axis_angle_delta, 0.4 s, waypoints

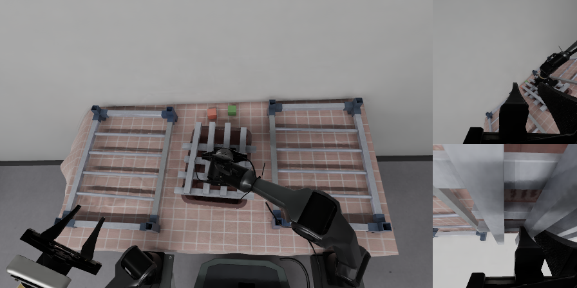R 353 41 125, 57 -3 -82, 6 100 1, 20. L 84 293 458, 89 -45 -5, -40 -74 -54, 44. Camera 5 -2 941, 42 9 -90, 0 -100 -9

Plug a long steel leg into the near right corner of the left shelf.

right position: -5.2 1.0 6.6; rotation: 0.83 0.46 -0.32 5.9; gripper: 0.0
left position: -0.2 0.5 0.0; rotation: 0.01 -0.77 0.64 0.8; gripper: 4.4
